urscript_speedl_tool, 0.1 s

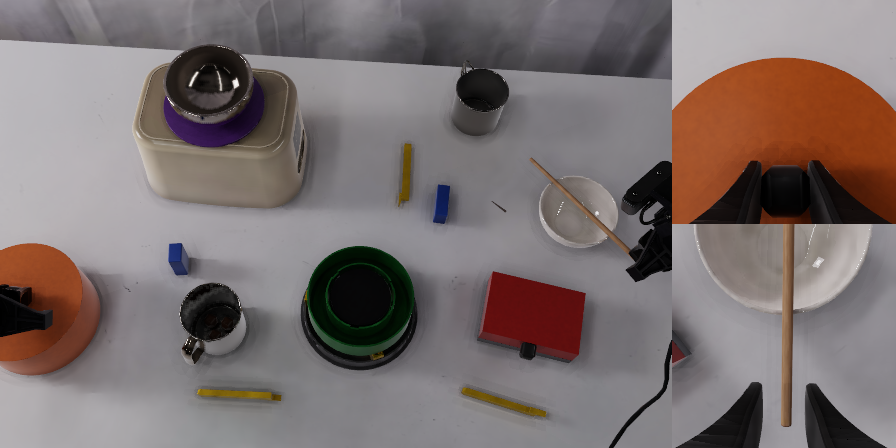R 424 881 388, -15 97 19, 78 0 62, 23. L -427 881 321, 7 80 60, 99 0 -12, 24. Camera 981, 0 90 44, 100 0 0

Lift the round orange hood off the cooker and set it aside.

speedl(in_tool([0.000, 0.000, 0.000, 0.00, 0.00, 0.00]), a=5) # right
rq_move(193) # right
speedl(in_tool([0.000, 0.000, 0.000, 0.00, 0.00, 0.00]), a=5) # left
rq_move(255) # left
